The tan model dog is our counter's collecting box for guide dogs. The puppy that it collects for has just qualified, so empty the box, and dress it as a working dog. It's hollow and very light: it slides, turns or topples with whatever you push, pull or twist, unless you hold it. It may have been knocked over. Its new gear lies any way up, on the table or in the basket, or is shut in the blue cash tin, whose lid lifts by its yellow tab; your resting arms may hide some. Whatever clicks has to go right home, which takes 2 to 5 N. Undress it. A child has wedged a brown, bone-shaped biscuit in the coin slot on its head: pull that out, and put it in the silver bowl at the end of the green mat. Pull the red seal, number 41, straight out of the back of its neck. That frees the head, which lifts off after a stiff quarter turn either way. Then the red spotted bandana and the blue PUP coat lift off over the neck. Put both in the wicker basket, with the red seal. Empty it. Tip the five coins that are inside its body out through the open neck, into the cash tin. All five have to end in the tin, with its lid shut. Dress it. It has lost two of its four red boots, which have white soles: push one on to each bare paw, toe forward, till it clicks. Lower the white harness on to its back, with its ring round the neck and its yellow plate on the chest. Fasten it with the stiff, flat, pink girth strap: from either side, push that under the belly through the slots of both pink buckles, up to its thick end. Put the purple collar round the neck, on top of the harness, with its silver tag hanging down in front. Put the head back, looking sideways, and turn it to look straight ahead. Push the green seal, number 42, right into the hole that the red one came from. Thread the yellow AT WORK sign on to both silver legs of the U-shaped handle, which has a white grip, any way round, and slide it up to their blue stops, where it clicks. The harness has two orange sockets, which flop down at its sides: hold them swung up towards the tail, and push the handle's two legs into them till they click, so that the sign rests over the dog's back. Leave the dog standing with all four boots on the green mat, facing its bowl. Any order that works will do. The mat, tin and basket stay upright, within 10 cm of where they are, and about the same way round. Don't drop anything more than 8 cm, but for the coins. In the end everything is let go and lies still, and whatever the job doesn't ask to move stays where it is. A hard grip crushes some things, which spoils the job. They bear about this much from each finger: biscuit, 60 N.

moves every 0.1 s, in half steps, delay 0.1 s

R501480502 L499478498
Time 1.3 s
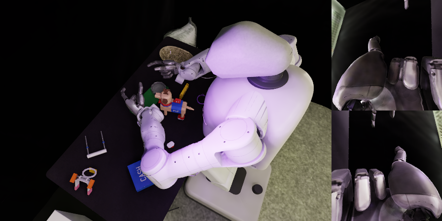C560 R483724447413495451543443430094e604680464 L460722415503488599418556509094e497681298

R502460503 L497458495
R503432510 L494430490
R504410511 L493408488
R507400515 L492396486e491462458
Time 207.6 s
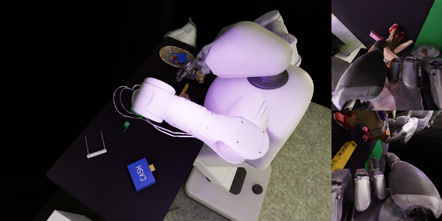C560 R521735438447532421525418450020e629666469 L500738404526597501496500600055e493630336

hold
R508502505510488501500
R516504511519478500500
R520504518525472499500
R524504521528466500500
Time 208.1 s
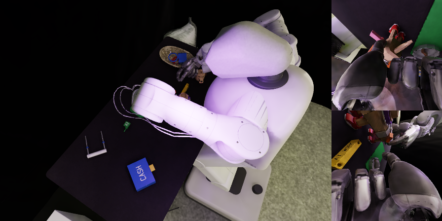C560 R524736440460542419533424444020e629664469 L500738404526597501496500600055e493630336

R517504518522474501506
R511502510514484501506
R511502510514484501500
R513502511517480501500
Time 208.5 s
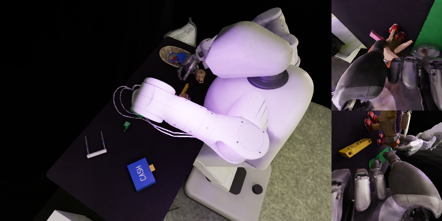C560 R527737444473554420543433440025e629662470 L500738404526597501496500600055e493630336

R511500510514482501508
R510500508512486500508
R510502508512486500511
R510502508513486502509
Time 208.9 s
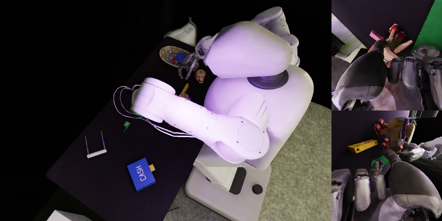C560 R530738446483562424551439439036e629661470 L500738404526597501496500600055e493630336

R511502510514484501505
R513502511516480500500
R510500508514484501509
R507500508510488501509
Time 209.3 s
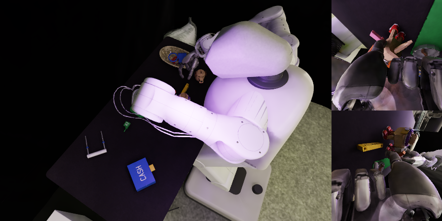C560 R533738448493571430559446439044e629660470 L500738404526597501496500600055e493630336

R510502508512484500500
R513502511516480500500
R512500509514484501508
R509500507510488501508
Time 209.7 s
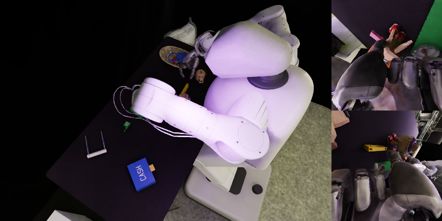C560 R535739450501578438566452442051e629660470 L500738404526597501496500600055e493630336

R510502508512484500507
R512502509514482501505
R511502507514482501507
R511502507514482501506
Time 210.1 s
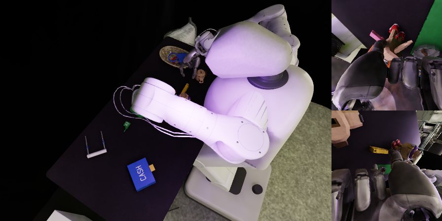C560 R538740452509584447573458446060e630659470 L500738404526597501496500600055e493630336

R510500508512486500510
R509500507510488501509
R511502507514484501500
R513504511516480500500
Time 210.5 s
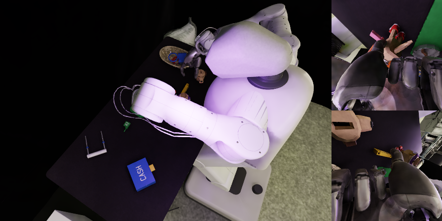C560 R540740454514589457579464450069e630658470 L500738404526597501496500600055e493630336

R511502507512482500508
R509500507510488501508
R510500508514484501500
R512502509516480500500
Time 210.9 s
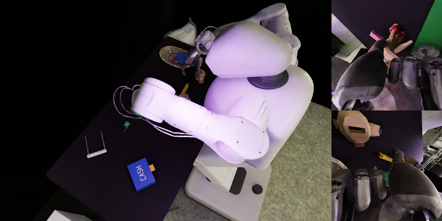C560 R543741456519593469585469457077e631657470 L500738404526597501496500600055e493630336

R512502509513484499509
R511502507512486500509
R510502505512484500510
R510502505512484500507
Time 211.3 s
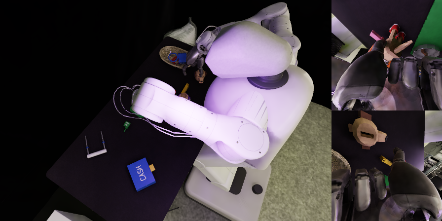C560 R545741458522596482590473465088e632656470 L500738404526597501496500600055e493630336

R512502509514482501505
R515502510516480500500
R522504517526468501500
R531508524535458500500
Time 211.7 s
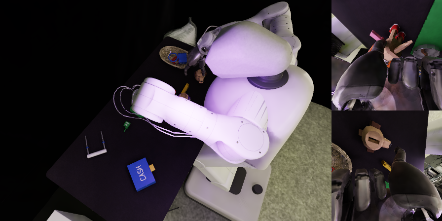C560 R549742462524597502595477478091e633655470 L500738404526597501496500600055e493630336

R529506522535458500500
R527506519532462499500
R523504514525470499500
R515504510518478499500
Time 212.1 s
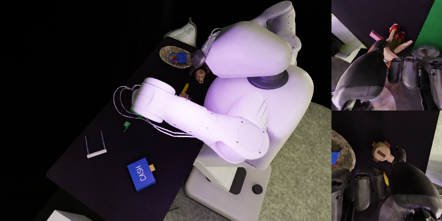C560 R555743466520593532598479501091e637654469 L500738404526597501496500600055e493630336

R508502505507490500500
hold
hold
hold
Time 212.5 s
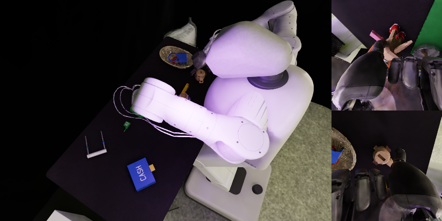C560 R556744467518592536598479504091e637654469 L500738404526597501496500600055e493630336

hold
R501518506
R504538514
R505540513
R504534511
R502518508
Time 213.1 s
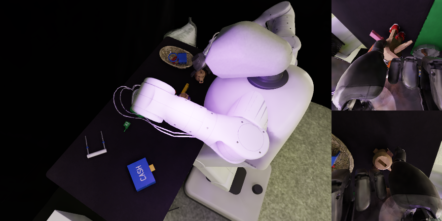C560 R557752470518592535598479504091e636655469 L500738404526597501496500600055e493630336

R501504502
R500500500500500500460
R500500500500500500460e492492502
R500500500500500500483e492492502
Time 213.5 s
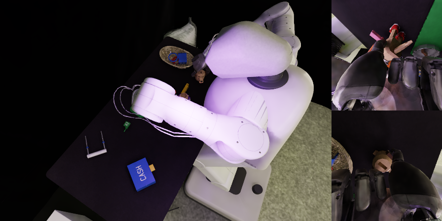C560 R557752470518592535598479504070e635655469 L500738404526597501496500600055e493630336

R498500501502500499486
R500502500500500500486
R500502500500500500486
hold
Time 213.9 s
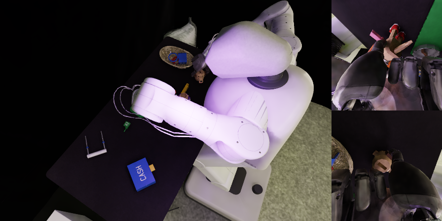C560 R556752470518592535598479505070e635654470 L500738404526597501496500600055e493630336

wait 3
R502478499
R500456500
R483448494499500503490
R466446486
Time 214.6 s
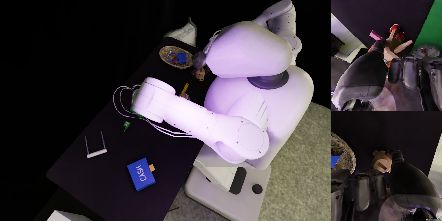C560 R555745469518592535598479505070e635653470 L500738404526597501496500600055e493630336

R443438471500502507490
R424432459499502510490
R420430448499502510490
R421430438499502510490
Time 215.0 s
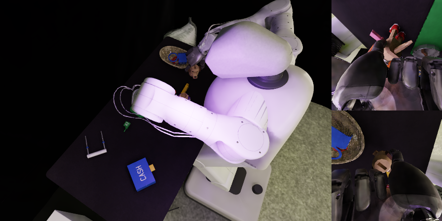C560 R541730460513593534599485503070e629651471 L500738404526597501496500600055e493630336

R427434425499500505490e432484511
R434436416498500504490e424482508
R443444406
R453454395
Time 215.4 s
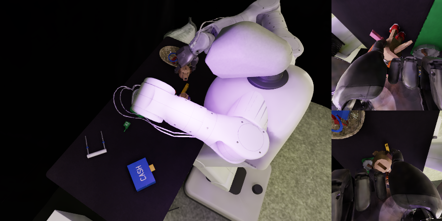C560 R526716442510594532599489502070e613650472 L500738404526597501496500600055e493630336

R473470388500496496490
R488480383502496492490
R502494398504498491490e413492480
R512506416504496491490e425480480
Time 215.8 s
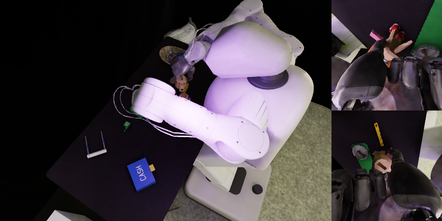C560 R523712418515593533598483504070e596651470 L500738404526597501496500600055e493630336

R512506442506496494490
R511508461504498495490
R507506480e475452489
R500500496e490468495
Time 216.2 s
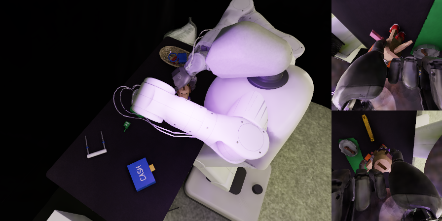C560 R526714409518592535598479505070e586647467 L500738404526597501496500600055e493630336

R497496502e501506502
Re504518502
Re504516502
Re504510502
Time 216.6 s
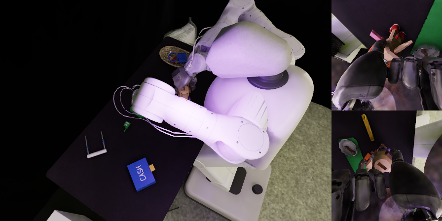C560 R525714409518592536598479505070e584642466 L500738404526597501496500600055e493630336

Re504512502
Re504514502
Re504514502
R503502501
R504504500500502504490
R506504499e481400472
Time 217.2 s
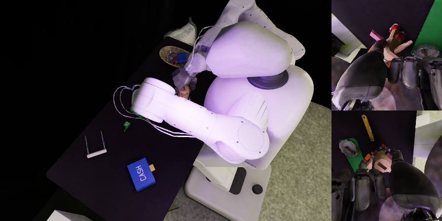C560 R526714409517592535598480504070e583637464 L500738404526597501496500600055e493630336

R504502500502502503490
R503504498
R502504499501500502490
R500506500e493474485
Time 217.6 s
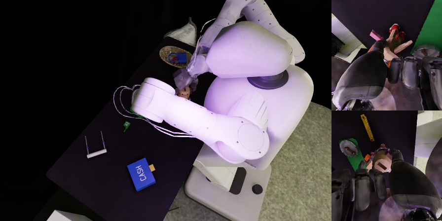C560 R527715409515592536598482503070e581624460 L500738404526597501496500600055e493630336

R500506500
R502506499
R502506499498500501490
R500506500e492474484
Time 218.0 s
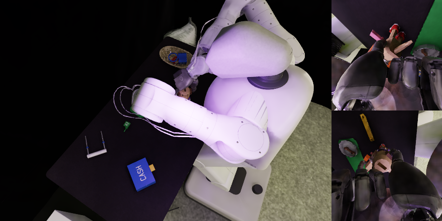C560 R527716409515592535598483503070e579621458 L500738404526597501496500600055e493630336

R500506500e488468477
R501506502
R501508502
R500506500e490482483
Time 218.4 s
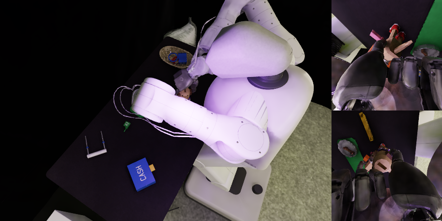C560 R527718409515593535599483503070e578618455 L500738404526597501496500600055e493630336

R500506500e487474478
R500506500
R500506500
R500504500
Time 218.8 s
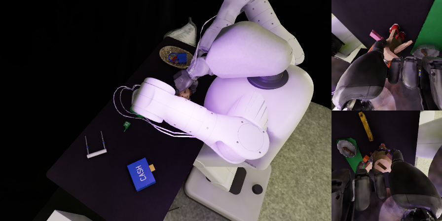C560 R527719409515592535599483503070e576615452 L500738404526597501496500600055e493630336

R500506500e487476475
R500508500e483470468
hold
R500500500
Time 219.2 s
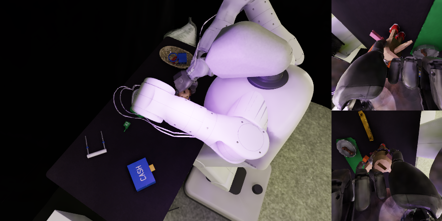C560 R526720409514592535599484503069e575612449 L499739404526597501496500600055e493630336

hold
hold
R502498499
hold
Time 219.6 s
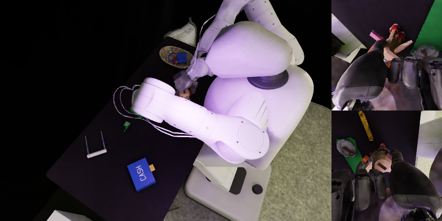C560 R527720409515592535599483503069e575612449 L499738404526597501496500600055e493630336

hold
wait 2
R498500501501484502490
R497500502501468502490
R496500500500458500490
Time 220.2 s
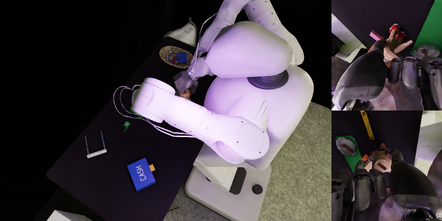C560 R526719409510592537597484515069e575611449 L500738404526597501496500600055e493630336

R496500500500452500490
R496500500500454500490e507482491
R496500500502454499490e503484489
R495500499502452499490
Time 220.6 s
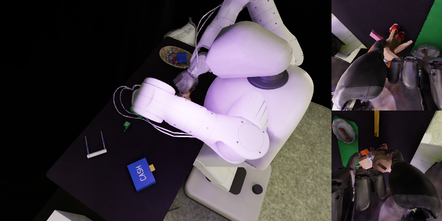C560 R525719409496592539585483549069e577608448 L500738404526597501496500600055e493630336

R495500499500452500490
R495500499500452500490
R496500498502452499490
R496500498502452499490
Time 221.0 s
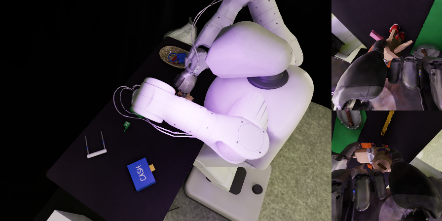C560 R524719408482592536562482577069e577607447 L500738404526597501496500600055e493630336

R496500498500452500490
R497500495500452500490
R497500495502452499490
R498500497502452499490
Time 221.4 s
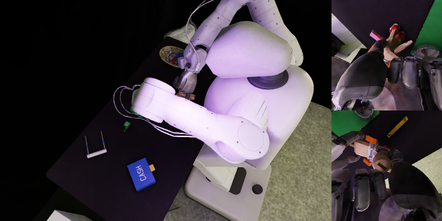C560 R523719407470591527529482594069e576606446 L500738404526597501496500600055e493630336

R498500497500452500490
R500500496500460500490
R500502496502468499490
R501502497501484497490e488494484
